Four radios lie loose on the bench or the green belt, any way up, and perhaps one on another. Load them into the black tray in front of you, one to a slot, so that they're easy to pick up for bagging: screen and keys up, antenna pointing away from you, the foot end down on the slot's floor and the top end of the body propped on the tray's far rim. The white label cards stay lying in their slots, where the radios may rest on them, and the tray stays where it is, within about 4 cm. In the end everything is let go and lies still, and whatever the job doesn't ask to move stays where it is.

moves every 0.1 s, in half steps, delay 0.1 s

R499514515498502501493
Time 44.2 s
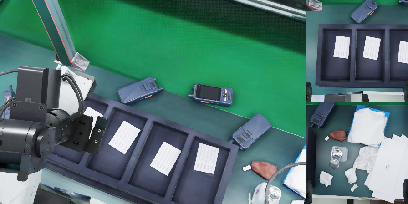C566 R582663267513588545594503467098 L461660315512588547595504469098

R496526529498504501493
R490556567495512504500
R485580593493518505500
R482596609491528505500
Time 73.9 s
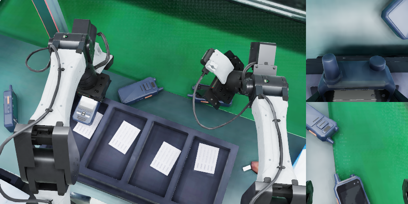C566 R538709365440566544550488586097 L457714355498600503594502465054

R507532502494504496500
R508530505497502497500
R508530504497502497500
R507532502494502496500
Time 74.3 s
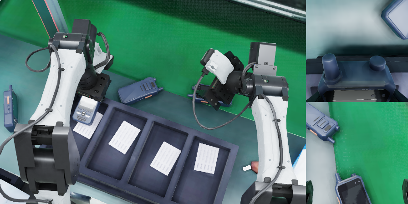C566 R538710364440566544550489586097 L457714355498600503594502465054

R507532502494502496500
R507532502495502498500
R508530504497502497500
R508530504495502498500
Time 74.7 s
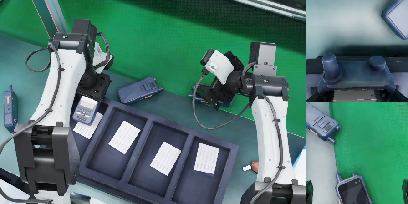C566 R538710364440567544550489586097 L457714355498600503594503465054

R507532502495502498500
R508530504495502498500
R508530504495502498500 L500500500500500500539
R508530504495502498500 L500500500500500500539
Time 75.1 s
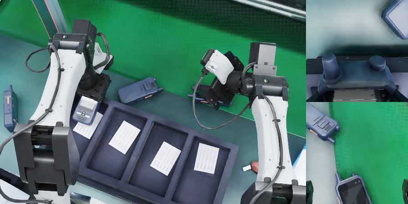C566 R538710364440567544550489586097 L457714354498600503594502465060

R508530504497502497500 L499496504503500501525
R508530504497502497500 L500492506
R508530504495502498500 L500492506
R507530502495502498500 L499492504
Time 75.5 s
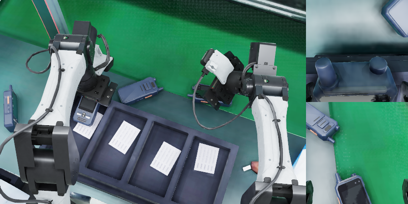C566 R538710364440567544550489586097 L457715354498600502594502465091

R508536504494504496500 L500480506
R510542505494504496500 L499470504
R512566504489506493500 L501430508
R513590502483506494500 L500392517508500499500
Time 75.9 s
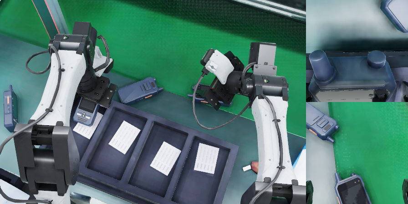C566 R538710365440567544550488586097 L457713352498600499594501465091

R515604501480508492500 L522388537519518493500
R518612502478508493500 L547412547523536487500
R517598500478510493500 L583468553522556484500
R515584501480510492500 L615508558518570481500
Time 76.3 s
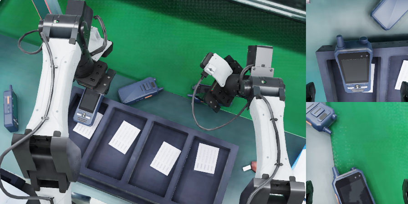C566 R540717364443571542552492585097 L459695355500600507590503457091

R517566505486510492500 L631542557516574479500
R515556507488510491500 L633558562520574478500
R512556504488508491500 L624572555519570476500
R510562503487508494500 L616582545515568477500
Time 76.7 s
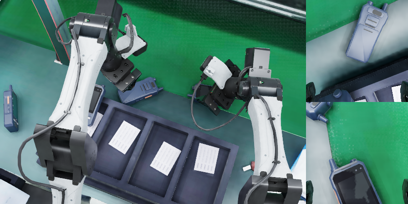C566 R541722364446574540554494584097 L479701364512598515570502429091

R509562501487508494500 L589586527508558482500
R509560501487508494500 L566584517505548485500
R507552502490506495500 L541560506502532489500
R507548502490504497500 L527538503501522491500
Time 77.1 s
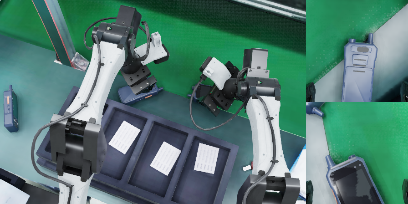C566 R542725364448576539556495583097 L491713368524596516549503413091

R504546501490504497500 L520522503502514493500
R504546501492504496500 L518516504500510494500
R505524502497504497500 L516514503500508494500
R505504502499504498500 L517510505500506494500
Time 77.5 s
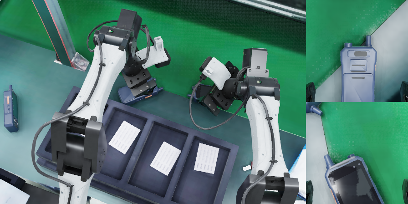C566 R542725364449577539556495583097 L492716368525595515544503410091

R504506501 L516510503500504494500
R504508501 L517510505500504494500
R504508501 L514510503500504494500
R504506501 L515506505501504496500
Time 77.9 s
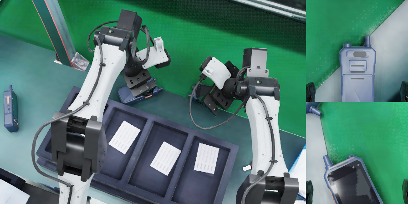C566 R542725365449576539556495583097 L492716368526595515543503410091

R504508501 L515506505501504496500
R504508501 L515506505501504496500
R504508501 L515506505501504496500
R504506501 L515506505501504496500
R504508501 L513504506501504496500
R504508501 L509502507
R504506501 L507494508
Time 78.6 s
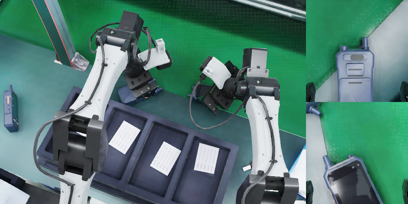C566 R542725365449576540556495582097 L493718368527595513542501409091

R504508501 L505490507
R504506501 L505490507
R504508501 L505490507
R504508501 L503490508
R504506501 L503490508
R504508501 L503490508
R504508501 L503490508
R504508501 L503490508
R504506501 L502492506
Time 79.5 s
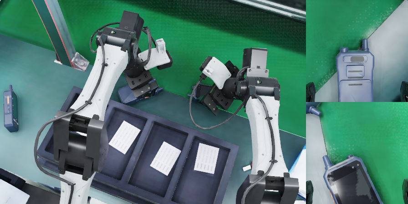C566 R542725365449576540557495582097 L494718368527595514542501409091

R504508501 L501496502
R504508501
R504506501
R504508501
R504516499
R506526498
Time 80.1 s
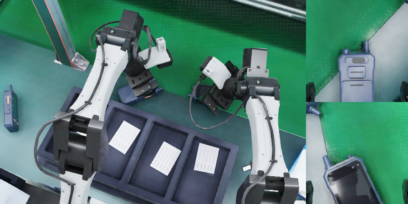C566 R542725365449576540557495582097 L494717369528595515542502409091

R506542494
R506544494
R507532495
R506522498
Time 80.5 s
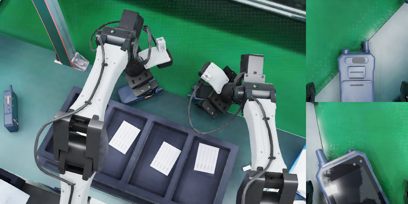C566 R542733364449577539557496582097 L494717369528595515542502409091

R506510500
R506508498
R507508495
R507508495
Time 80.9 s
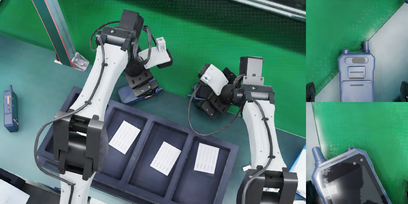C566 R542734365449576540557495582097 L494717369528595515542502409091

R507508495
R507508495
R507508495
R507508495
R507508495
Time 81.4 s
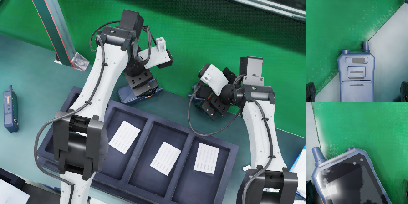C566 R542734365449576540557495582097 L494717369528595515542502409091

R507508495
R507508495
R507508495
R505508496
R507508495
R507508495
R505508496497502497460
R508508497497502497460
R505508496497502499460
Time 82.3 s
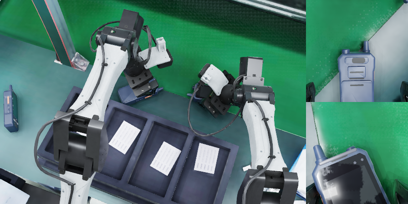C566 R543734365450576541557493582070 L494717369528595515542502409091

R500512494496502499471
R497514491492502503474
R490518484489500506477
R488518485489500506478
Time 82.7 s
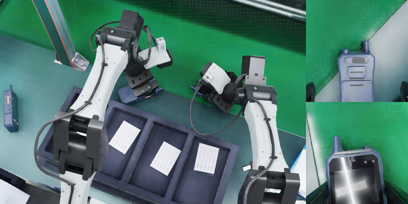C566 R545733366452577543557490582057 L494717368528595514542502409091

R489518487491500505478
R493502486491500505490
R493488481491500505490
R500424477494510502490
R507362468496520499490
R505346449491542499490
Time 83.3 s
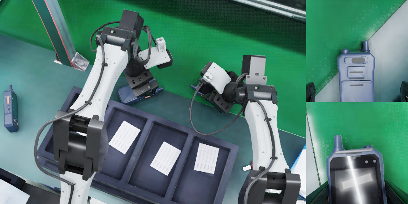C566 R545730364454579541558492581056 L494717368528595514542502409091

R505344460499558492490
R502378448497570491490
R503418437490578491490
R508450429492586495490
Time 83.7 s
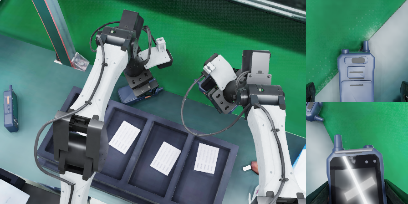C566 R544708353468581548576492565055 L494717368528595514542502409091

R515456431498590494490
R519454429507592495490
R520446433513592495490
R520450433521592499490
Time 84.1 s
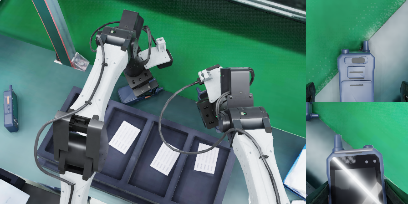C566 R540702338490584554594491532055 L494717368528595514542502409091

R521456435527592499490
R524466436532590501490
R524470438537588502490
R526478442544586503490
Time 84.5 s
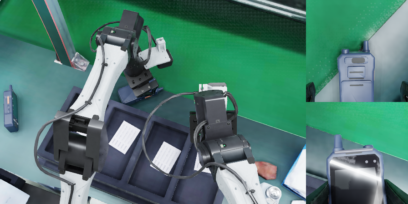C566 R537698325512578562599490493055 L494717368528595514542502409091

R527484445549584506490
R529496456549576506490
R530504466547570506490
R533508479537554502490
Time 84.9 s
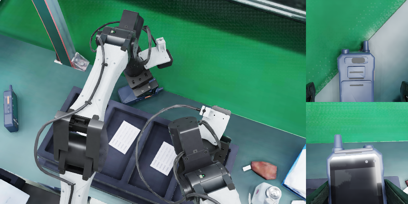C566 R535700317531565569591499459055 L494717368528595514542502409091

R530508489527542499490
R528496496519528495490
R523494498512520493490
R516516498501514491490
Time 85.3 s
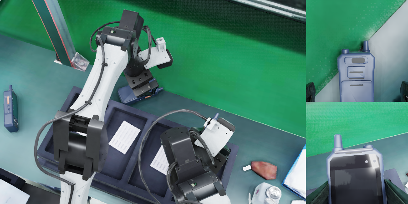C566 R536702315541558570583508445055 L494717368528595514542502409091

R513534500494510489490
R513534500493508488490
R513530500494508489490
R513518500497508491490
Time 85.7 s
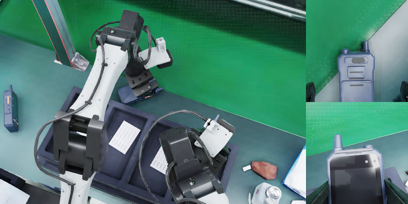C566 R536704315543559569582507443055 L494717368528595514542502409091

R513514500498508490490
R513514500498506490490
R513512500498506490490
R513512500498506490490
R513512500498506490490
R513512500498506490490
R513512500498506490490
R511512500498506490490
R513512500498506490490
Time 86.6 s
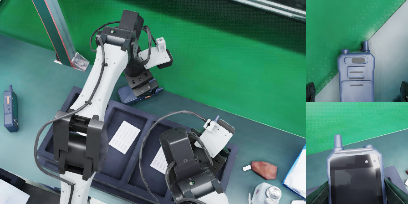C566 R536705315543559569582507443055 L494717368528595514542502409091

R511510500498506490490
R509508501499506492490
R509508501499504492490
R507508502499504492490
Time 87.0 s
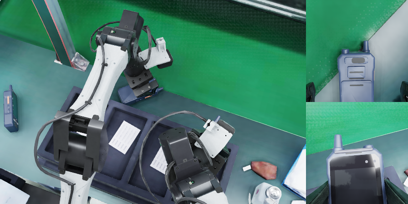C566 R537705315544559568582505442055 L494717368528595514542502409091

R507506502500504494490
R507506502500504494490
R507506502500504494490
R507506502500504494490
R507506502500504494490
R507506502500504494490
R504502501
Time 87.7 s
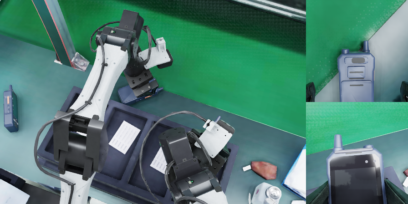C566 R537706315546558567581504442055 L494717368528595514542502409091

hold
hold
hold
hold
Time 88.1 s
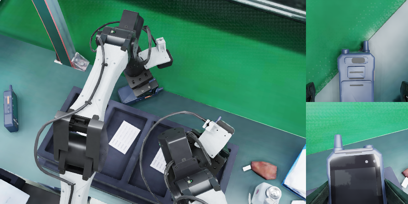C566 R538706315547557567581503441055 L494717368528595514542502409091

R501510502498494501490 L503512501
R503520503497490503490 L505524502
R504540499493470505490 L507544502
R505552496488454509490 L509558501
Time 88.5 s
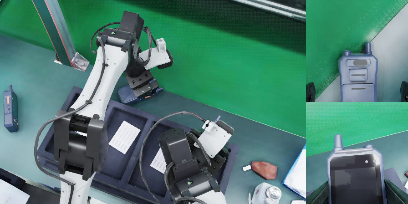C566 R537708316545556570582505443055 L494719369528595516542503409091

R505548492488458507490 L510562498
R498526494491466505490 L511564496
R491510499497476503490 L511556494
R492514496495484504490 L508554493492498501500
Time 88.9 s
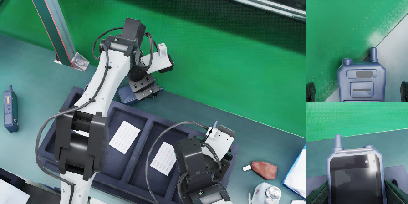C566 R539715316534559574589505455055 L496726370529594518541504409091

R494516494493488505490 L505550492492498501500
R495518493494490506490 L504546492492498501500
R495518493494492506490 L503542490490498502500
R495518493492492507490 L503536490492498501500
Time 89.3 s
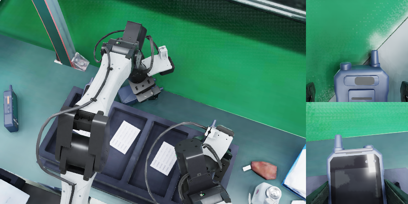C566 R539715316532558575590504458055 L496728371529594518541505409091

R495518493492492507490 L504534492492498503500
R495518493492492507490 L504532492492498503500
R495518493492492507490 L502530493492498503500
R495518493492492507490 L502530493492498503500
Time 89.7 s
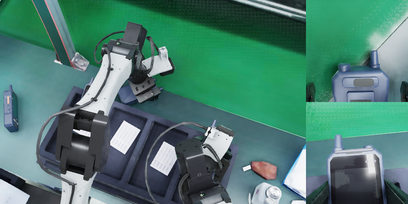C566 R539715316532558575591505458055 L496729370529594518541504409091

R495518493494492506490 L502530493492498503500
R495516491493492505490 L500530494492498503500
R497514491494494502490 L502530493492498503500
R497514491494494502490 L501524496494498502500
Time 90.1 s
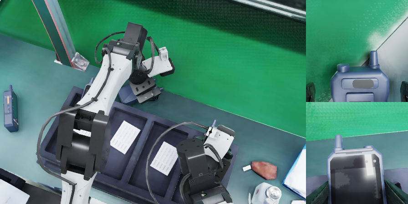C566 R539716316531559575591506458055 L496730370529594517541504409091

R497514491494494502490 L501518496
R497514491494494502490 L501518496
R497514491494494502490 L501518496
R497514491494494502490 L501518496
R497514491494496500490 L501518496
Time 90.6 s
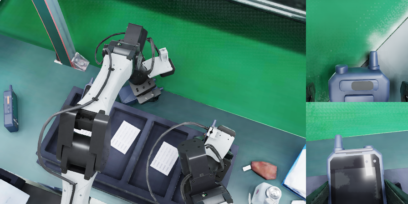C566 R539716316530559575591507459055 L496731370529594517541503409091

R497514492494496500490 L501518496
R499512492494496500490 L499516496
R499512492494496500490 L499514498
R497514492494496500490 L497512499
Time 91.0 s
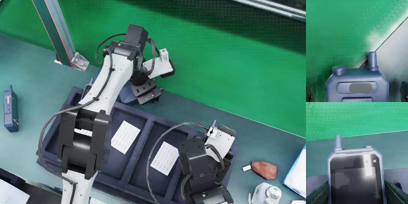C566 R539716316530559575591507459055 L497731370529594516541503409091

R497512492494496500490 L497510499
R497512492494496500490 L497510499
R497512492494496500490 L497510499
R497512492494496500490 L497510499
R497512492494496500490 L500508500
R497512492494496500490 L498508501
R497510492496496499490 L498506501
R498510494 L500504500
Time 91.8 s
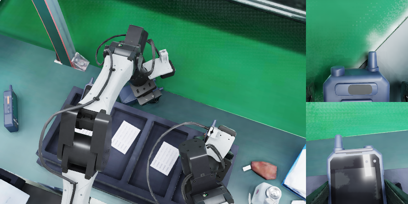C566 R539716316529559575591507459055 L497732369529595515541502409091

R501510496
R501510496
R501510496
R501510496
R501510496
R501510496
R501510496
R501510496
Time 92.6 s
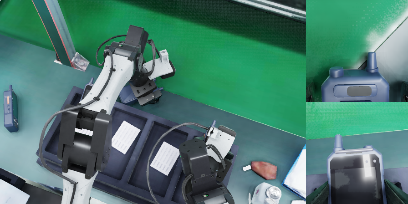C566 R539716316528560575591507460055 L497733369529595515542502409091

R502510495
R501510496
R501510496497500499537 L499500503500500500460
R501510496496500499537 L499500503500500500460
R501502502500500500525 L497500503500500500463
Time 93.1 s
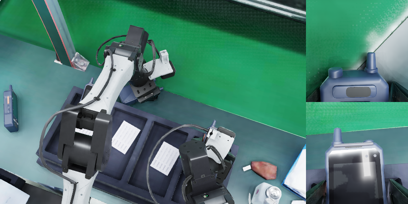C566 R538718314527562574592506462077 L497733369529595515542502409062

R503488509506504500500 L496500501500500500480
R503488509504504501500 L496500501500500500480
R503488509504506501500 L496500501500500500480
R503476509506506500500 L503472514504500501490
R504464511506504500500 L509446524510500498490
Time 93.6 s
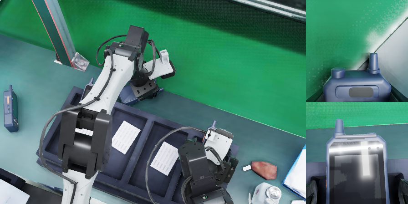C566 R538719314526563573593505463088 L497733369529595515542502409054

R503418514507506502500 L521416533511494494490
R502374516510506503500 L532388535512490487490
R504358522529510526500 L542356523514476469490
R506350534550516550500 L546338504515464454490
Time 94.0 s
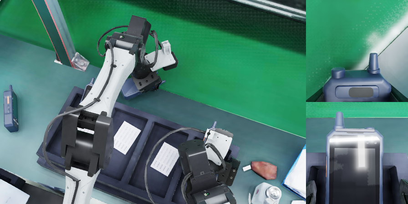C566 R538715310525569567593501464090 L499724373529594517545503411054

R507364531557518569500 L549336482507458442490
R504384522554516578500 L552316468503456433490
R501412508546510581500 L558316460499460428490
R499424503545504584500 L557334447490464425490
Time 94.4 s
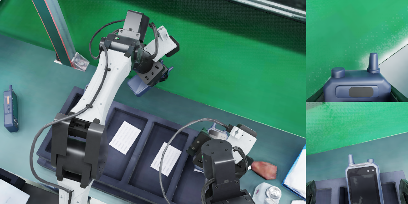C566 R539701313511558581585536462091 L504709373545585529562493422054

R498422501545500584500 L558354436481470424490
R497420499543494584500 L559364429474474422490
R495418498541488583500 L561362422469482422490
R494420496541482583500 L562358418466486423490
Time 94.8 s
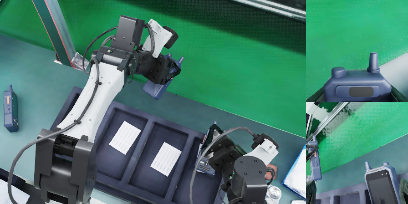C566 R540694313492540591563573473091 L512695368565568534569466436054

R494428494536476581500 L561356412462494424490
R494438494531468580500 L560358408458500426490
R494444494527460575500 L560364402453508430490
R492458495520452573500 L558368396450514433490
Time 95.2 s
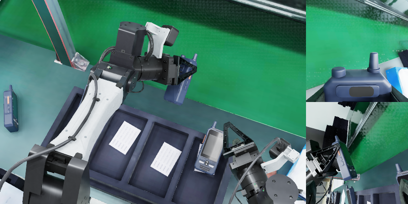C566 R541685314472512595532595498091 L521682359583547530556434449054

R490452489517442564500 L560372389446522439490
R488436485516436556500 L558374385443528444490
R484438487509432542500 L555380388447530453490
R482442496501432532500 L548390391450530463490
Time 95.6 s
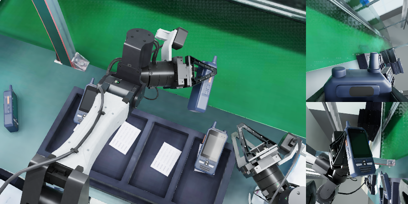C566 R541679312449486585501599517091 L532670348595526516530411465054

R480446503498444518500 L533408409463526473490
R483456506497460510500 L518422427474520482490
R489462504501476504500 L503436450485512488490
R498462507507490502500 L493442462497508491490
